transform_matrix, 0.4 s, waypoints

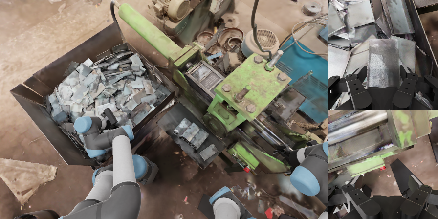R 328 -303 304, -3 0 -100, -65 -76 2, 85. L 169 552 126, 41 -9 -91, -48 -87 -13, 62. Camera 22 142 1153, 32 17 -93, 46 -89 -1
right matrix: 0.755 -0.655 -0.026 0.328 -0.655 -0.756 0.001 -0.303 -0.020 0.016 -1.000 0.304; gripper: 0.085
left matrix: 0.775 -0.483 0.407 0.169 -0.490 -0.867 -0.095 0.552 0.399 -0.126 -0.908 0.126; gripper: 0.062

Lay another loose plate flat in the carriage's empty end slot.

left matrix: 0.774 -0.487 0.405 0.169 -0.493 -0.865 -0.097 0.552 0.398 -0.125 -0.909 0.138; gripper: 0.051
